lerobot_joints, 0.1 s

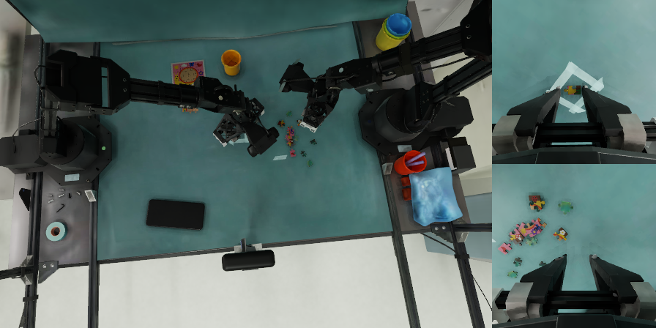R joints -9 -7 51 0 45 25, 36 -232 41, 1 0 -100, 82 -57 0, 31. L joints 2 34 -3 0 59 56, 18 -9 12, 0 0 -100, -58 81 0, 30. Camera -271 -8 861, 21 -1 -98, -10 -100 -1
{"right_j1.pos": -9.3, "right_j2.pos": -6.5, "right_j3.pos": 51.2, "right_j4.pos": -0.1, "right_j5.pos": 45.4, "right_j6.pos": 25.0, "right_grip.pos": 46, "left_j1.pos": 1.6, "left_j2.pos": 33.9, "left_j3.pos": -3.4, "left_j4.pos": -0.1, "left_j5.pos": 58.9, "left_j6.pos": 55.9, "left_grip.pos": 44}

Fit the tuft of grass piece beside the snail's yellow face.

{"right_j1.pos": -9.3, "right_j2.pos": -6.5, "right_j3.pos": 51.2, "right_j4.pos": -0.1, "right_j5.pos": 45.4, "right_j6.pos": 25.0, "right_grip.pos": 45, "left_j1.pos": 1.6, "left_j2.pos": 33.9, "left_j3.pos": -3.4, "left_j4.pos": 0.0, "left_j5.pos": 58.8, "left_j6.pos": 55.9, "left_grip.pos": 28}
